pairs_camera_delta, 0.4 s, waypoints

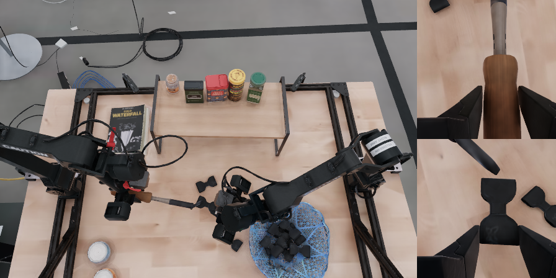R 24 201 956, -61 11 78, 34 -86 39, 32. L -192 154 896, 34 52 78, -12 85 -51, 30. Camera 1033, 0 -42 -91

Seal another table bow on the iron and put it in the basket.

R: position x=-12 y=-19 z=-27 rotation rx=+0.2 ry=-2.3 rz=-5.6 grip=-12 | L: position x=+0 y=+0 z=+0 rotation rx=+0.0 ry=-0.1 rz=+0.0 grip=-30
